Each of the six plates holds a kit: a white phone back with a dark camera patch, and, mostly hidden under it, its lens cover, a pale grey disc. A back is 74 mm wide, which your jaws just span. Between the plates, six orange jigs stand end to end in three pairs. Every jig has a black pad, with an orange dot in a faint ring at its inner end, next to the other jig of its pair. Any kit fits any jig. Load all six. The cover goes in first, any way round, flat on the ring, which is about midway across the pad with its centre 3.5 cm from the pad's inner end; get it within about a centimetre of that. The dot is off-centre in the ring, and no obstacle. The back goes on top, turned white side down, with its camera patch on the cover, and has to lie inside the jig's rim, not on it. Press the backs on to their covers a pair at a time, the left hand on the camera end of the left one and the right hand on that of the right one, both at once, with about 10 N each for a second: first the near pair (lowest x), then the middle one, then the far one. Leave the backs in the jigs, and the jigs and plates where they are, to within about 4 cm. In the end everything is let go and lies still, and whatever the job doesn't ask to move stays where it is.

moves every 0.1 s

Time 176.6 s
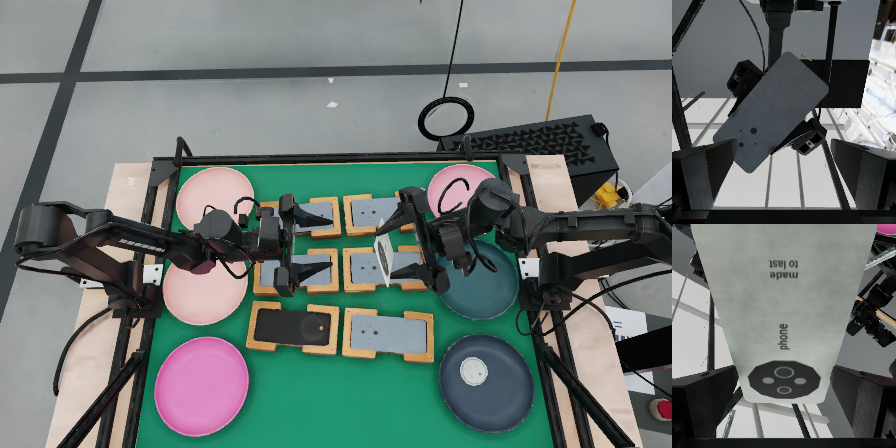C565 R516670315407494464526558423073 L497681326599488500501501600079

R484483511481508506490 L505486498500501491500
R485483511481507507490 L505485498500500491500
R485483511481506508490 L505485497500500492500
R485484511481506508490 L505486497500500491500
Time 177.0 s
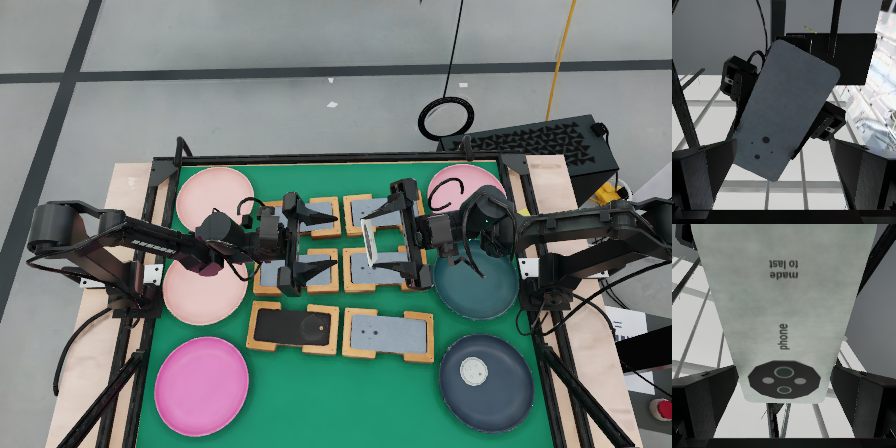C565 R510664319405480475515540410073 L499676325598478499501500600079

R486484511481506508490 L505487498500500491500
R488485510481505508490 L505489499499500491500
R489486509481505509490 L504489499500500491500
R491490507481505509490 L503491499500500491500
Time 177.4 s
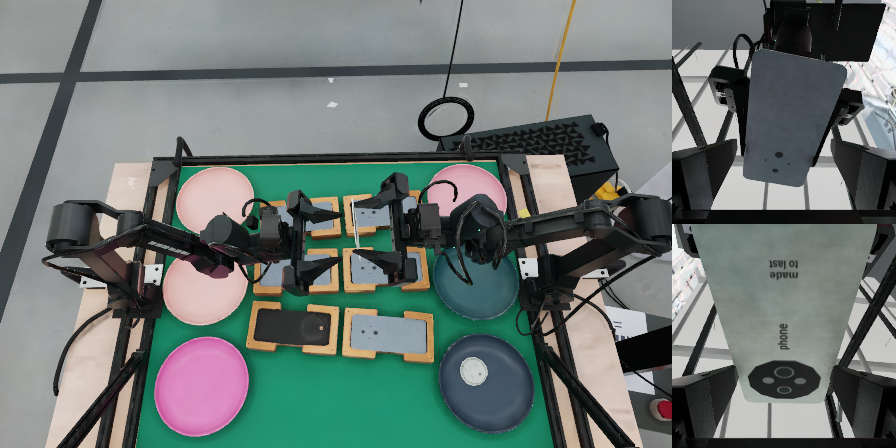C565 R505659323407466490504516401073 L501671325594466499501501600079

R493492506481504509490 L502492499500500491500
R496496503489502505490 L501496499500500495500
R499498501496501502490
hold
